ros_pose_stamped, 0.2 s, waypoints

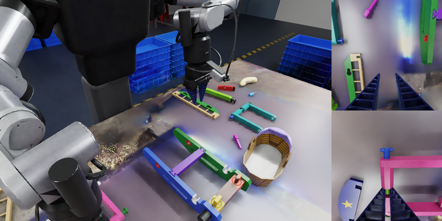R 467 -313 34, 0 -1 -100, -99 -13 0, 10. L 325 168 129, 22 1 -98, 3 -100 0, 32. Camera 720 -321 550, -61 51 -60, 64 77 0
right_pose: {position: {x: 0.4670, y: -0.3128, z: 0.0343}, orientation: {x: 0.753, y: -0.658, z: 0.002, w: 0.003}}
right_gripper: {position: 0.0098}
left_pose: {position: {x: 0.3252, y: 0.1682, z: 0.1291}, orientation: {x: -0.994, y: -0.016, z: -0.109, w: 0.002}}
left_gripper: {position: 0.0322}

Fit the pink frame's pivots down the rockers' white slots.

right_pose: {position: {x: 0.4680, y: -0.3116, z: 0.0363}, orientation: {x: 0.753, y: -0.658, z: 0.003, w: 0.000}}
right_gripper: {position: 0.0000}
left_pose: {position: {x: 0.3197, y: 0.2001, z: 0.1365}, orientation: {x: -0.994, y: -0.018, z: -0.107, w: 0.001}}
left_gripper: {position: 0.0334}
